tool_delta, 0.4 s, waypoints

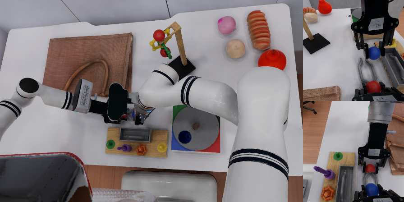R -225 760 167, -44 90 -1, -1 0 100, 30. L -290 811 181, 67 74 -8, -12 0 -99, 33. Camera 831, -21 94 26, 98 22 0

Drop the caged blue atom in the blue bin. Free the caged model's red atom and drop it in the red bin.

R465479463499501501470 L501501498500499500467
